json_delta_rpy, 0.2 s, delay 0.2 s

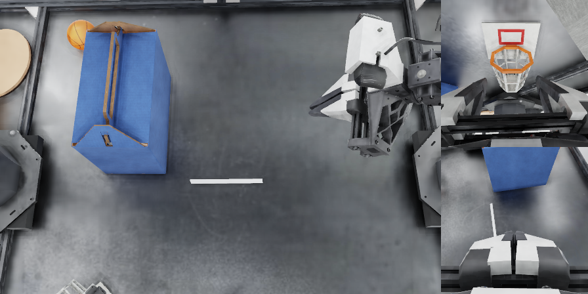R 56 -136 240, 12 67 -73, 98 -18 0, 0. L -235 251 82, 33 31 -89, -69 73 0, 77. Camera -173 -7 781, 30 2 -95, 0 -100 -2

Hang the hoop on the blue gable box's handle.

{"left": {"position": {"x": 2.0, "y": 2.0, "z": -5.4}}}
